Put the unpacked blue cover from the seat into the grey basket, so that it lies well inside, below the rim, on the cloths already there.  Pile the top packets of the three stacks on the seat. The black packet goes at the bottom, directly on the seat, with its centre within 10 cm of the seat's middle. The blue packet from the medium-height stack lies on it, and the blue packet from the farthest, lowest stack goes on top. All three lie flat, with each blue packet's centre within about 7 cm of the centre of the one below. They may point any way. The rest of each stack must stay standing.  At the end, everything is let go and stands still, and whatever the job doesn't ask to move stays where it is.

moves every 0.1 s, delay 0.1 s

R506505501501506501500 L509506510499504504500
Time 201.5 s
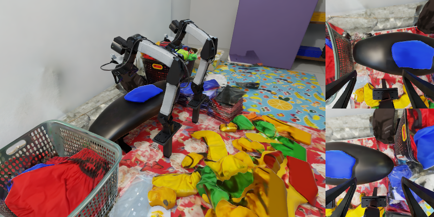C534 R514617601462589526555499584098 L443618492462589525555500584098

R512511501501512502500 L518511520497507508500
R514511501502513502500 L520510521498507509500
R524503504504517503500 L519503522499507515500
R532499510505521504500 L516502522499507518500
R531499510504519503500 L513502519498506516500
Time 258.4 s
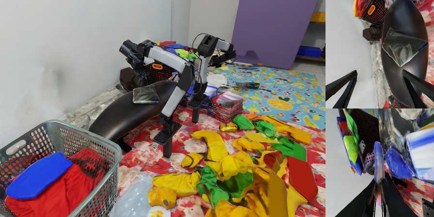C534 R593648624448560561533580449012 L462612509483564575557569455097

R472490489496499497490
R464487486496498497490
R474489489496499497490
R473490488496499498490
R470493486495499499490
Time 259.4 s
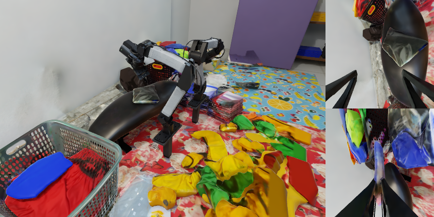C534 R569637616446561558540580454012 L462612509483564575557569455097

R474495485497498499490
R475496485497498500490
R473498484497498500490
R465497482498495501490
R476497487
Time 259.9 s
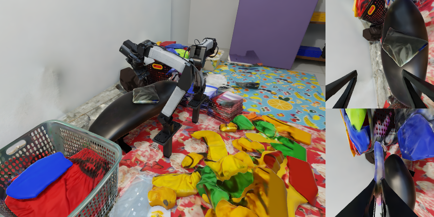C534 R555634610439559553542581458012 L462612509483564575557569455097

R478497488499498500490
R476499488500497501490
R468498484501494502490
R479496491503497500490
R480496494504497501490
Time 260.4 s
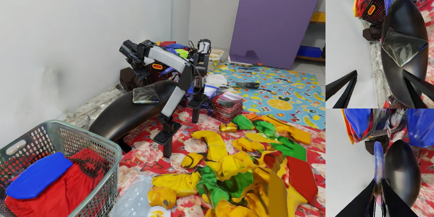C534 R540633600430556545542582462012 L462612509483564575557569455097

R478497494505496503490
R473498491505493504490
R471496489506492506490
R470494490507492507490
R473494494507494507490
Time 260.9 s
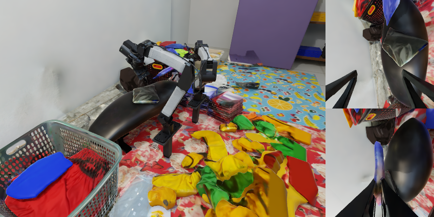C534 R527634589419549532541586470012 L462612509483564575557569455097

R473494494507494508490
R472493495507494510490
R475492497507495509490
R473491496507495511490
R471490496508495512490
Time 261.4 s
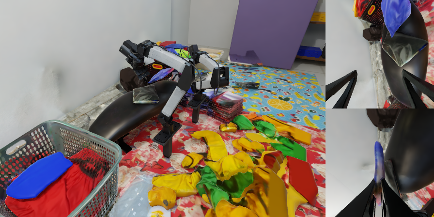C534 R517637579410542515537589475012 L462612509483564575557569455097

R473489497508496512490
R472488496508497513490
R470486495509497515490
R472485496509498514490
R471484496509500515490
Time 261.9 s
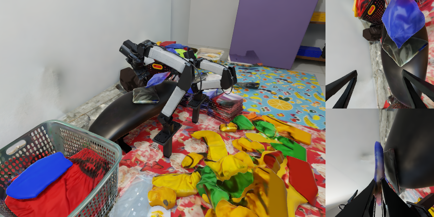C534 R507643568406535497535591479012 L462612509483564575557569455097

R469482496509501516490
R471483497508502516490
R469483496508504516490
R467483496509505516490
R469480498509506516490
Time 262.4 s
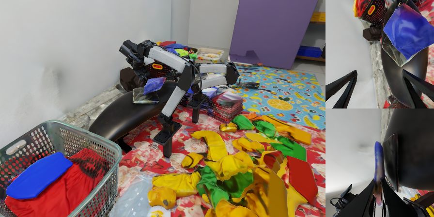C534 R499648557406529484532593484012 L462612509483564575557569455097

R471479500508509515490
R472475503509511516490
R473474503508511516490
R476474505507511516490
R481471512506512516490
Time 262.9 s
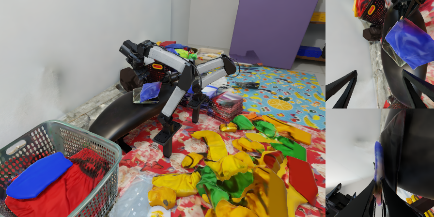C534 R491653549406529481531595491012 L462612509483564575557569455097

R484471511505512515490
R485475510505511513490
R485476508504510512490
R485476508504510512490
R486476508504510512490
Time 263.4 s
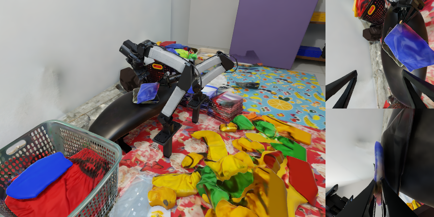C534 R488653547405528484529596494012 L462612509483564575557569455097

R486478507504510511490
R487479508503510510490
R489478510503510510490
R491478511502509510490
R492478512502509510490
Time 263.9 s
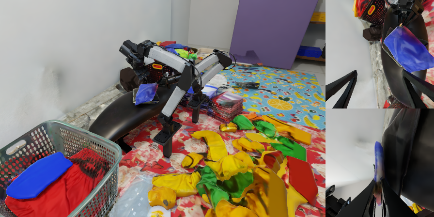C534 R486654545405527486528596496012 L462612509483564575557569455097

R492478512502509510490
R492478512501508509490
R492478512501508509490
R493479511501507509490
R493479509501506509490
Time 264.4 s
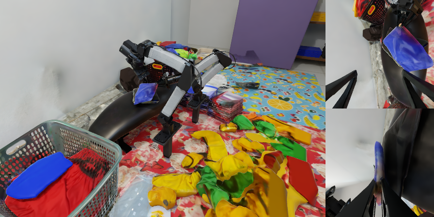C534 R485653546404526490527596496012 L462612509483564575557569455097

R495481506500504508490
R496484503500502506490
R497488501500501504490
R498492499
R499493499
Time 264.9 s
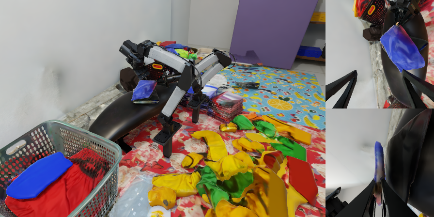C534 R484650549402521495521598496012 L462612509483564575557569455097

R499494498
R499495499
R499496499
hold
hold
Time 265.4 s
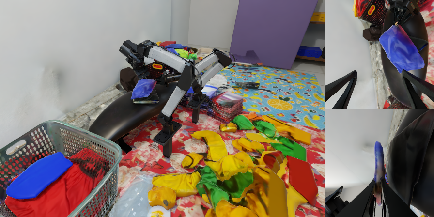C534 R483648548402519495519598496012 L462612509483564575557569455097

hold
R501502499
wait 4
R501502499
R501502499
R500502500
R500503500
R500503500
R500503501
R500503501
R500502501
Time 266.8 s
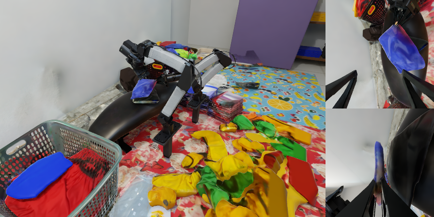C534 R484648548402519495519598496012 L462612509483564575557569455097

R500502501
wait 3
R496509503
R493517506499500500490
R493519505
R498516503499499503490
R502506500499499505490
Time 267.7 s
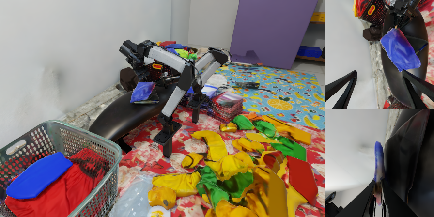C534 R481654549403524495524597495012 L462612509483564575557569455097

R502499499499499505490
R502498500500499504518
R503500500500499503518
R503502500500499502515
R504504501
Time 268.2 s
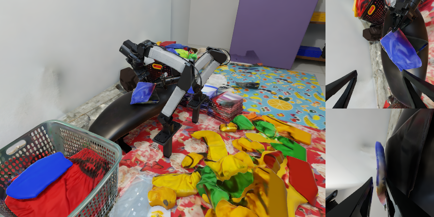C534 R481654549402520494520598495028 L462612509483564575557569455097

R504506501
R503506501
R500504501500500500520
R497504502500501500520
R495505502500500499530
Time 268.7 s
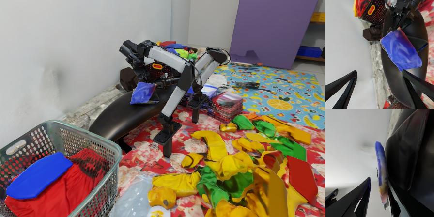C534 R481655549402519494519598494043 L462612509483564575557569455097

R495504501500500500521
R497502501501500492511
R500501500501500485500
R503502500502500477500
R507505500502500473500
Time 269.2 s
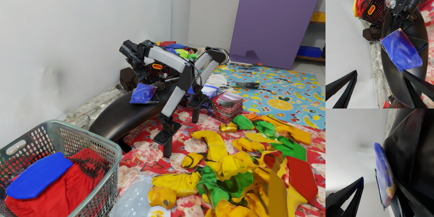C534 R480654550403525494526597494068 L462612509483564575557569455097

R514525501502500468500 L506502505504497501500
R522543501503500464500 L513504511507494503500
R531541501503500471500 L517507516512491505500
R535529502503500480500 L514502517515488507500
R529507503508498487507 L498506513519489504500
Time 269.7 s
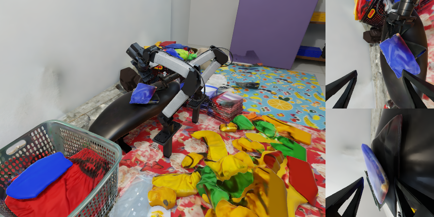C534 R484660550413550494550586495068 L470617513482560578556571458097

R521493504514497489507 L484509511522491501500
R516486505520496487511 L483512515522495499500
R511473508524496487508 L494511524523501499500
R511463509526495488511 L509502532522503502500
R513462511528496487508 L518495536522502505500
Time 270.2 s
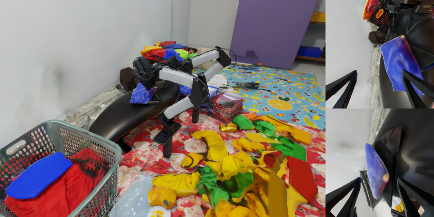C534 R487652551417555498555583509083 L470630518478546586562575476097

R515479511523497487500 L511485527518499506500
R517483511523498485507 L504486524516494506500
R518482513524498484507 L501488524515491506500
R515481510521498487500 L502492521512492505500
R515472511522497489500 L504493522512490504500
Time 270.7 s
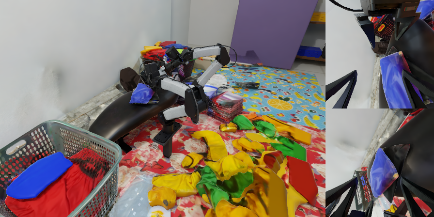C534 R488638552420559508559576529094 L481634529485533593557580481097

R517473512524497487500 L502490524513488505500
R516478511521498487500 L502490521512490504500
R517477511521498488500 L502491522512489504500
R519479513522498487500 L501492525512488504500
R518478512521498487500 L506494527511490504500
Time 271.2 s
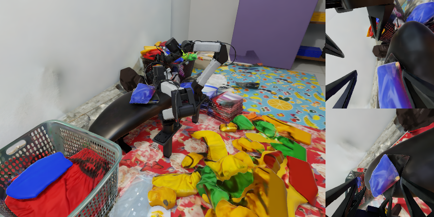C534 R488625554422560516560566545095 L489638538483527595554583486097

R518475513522498488500 L508494528511490503500
R519476513522498487500 L506491529512489503500
R519476514523498487500 L510490530513491502500
R518485512518499489500 L512490531512492501500
R517496511514500490500 L513490531512493501500
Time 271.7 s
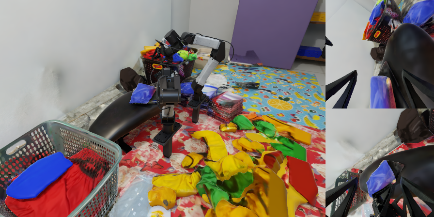C534 R489612556424560524561554558095 L499646550482528594550585484097

R516504509511501490500 L514490532511493500500
R514504507509501492500 L506482524512493499500
R513502506508500493500 L507477527512494498500
R512500506507500494500 L511473533513496498500
R511500506506501495500 L519480539510498498500
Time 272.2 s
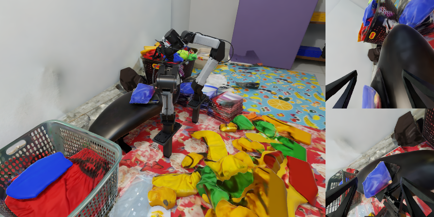C534 R491612557427562529563546562095 L507654559482530594547586482097

R509501504504501496500 L515482531509498498500
R506503503502500496500 L514483530508498497500
R504503502 L516485533507498497500
L522490539504500497500
L517490531504499497500
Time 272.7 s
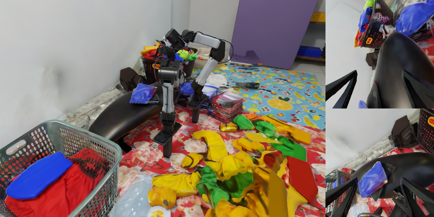C534 R494612558429563531565541564095 L515658569485533593545586477097

L516492530502500497500
L518498531500501498500
R498500498 L523505536496503498500
R498500498 L519506528497503498500
R499500499 L520508526495504498500
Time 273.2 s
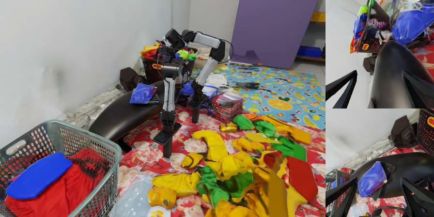C534 R494612558430564531565541564095 L523660580489536592544585471097

L523511528493506498500
L530513534491508498500
L524510527492506498500
L524514524490507499500
L525517525488508500500
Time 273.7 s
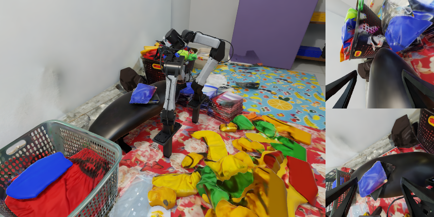C534 R494613558430564531565541564095 L531666590496546589541581459097

L527520529487509500500
L529523529485511501500
L530526527483513502500
L525522521486511502500
L524524518485512503500
